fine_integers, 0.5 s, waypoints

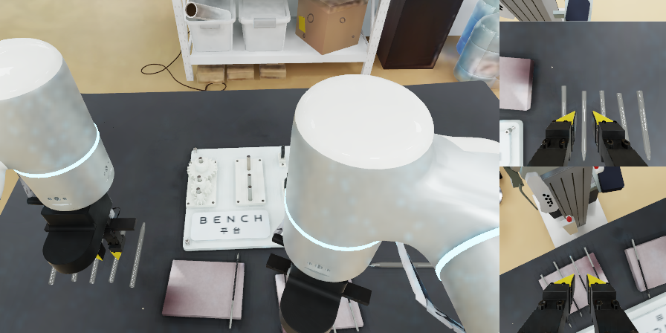R 373 -62 65, -1 0 -100, 40 92 -1, 17. L 473 269 44, -1 0 -100, 0 100 0, 23. Camera 182 24 592, 66 0 -75, -1 -100 -1
37299,-6236,6481,-6405,-30680,89,1660,47308,26899,4442,-19,-31358,40,2282

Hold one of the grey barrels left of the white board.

36359,-3432,5238,332,-31365,110,1629,47315,26883,4443,-37,-31357,47,2340
